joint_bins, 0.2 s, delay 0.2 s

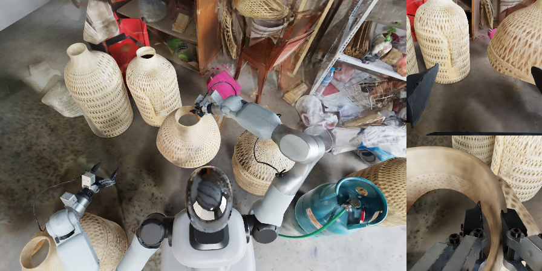R joints -94 -71 65 90 128 -15 -23, 594 67 744, 41 67 -62, 85 -52 1, 14. L joints 123 -55 -121 -120 -67 33 54, 295 466 727, 90 -34 -26, -35 -94 0, 92. Camera -82 18 1651, 49 -1 -87, -3 -100 -1

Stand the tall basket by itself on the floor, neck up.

105 128 131 131 119 141 144 0 128 128 128 128 128 128 128 255
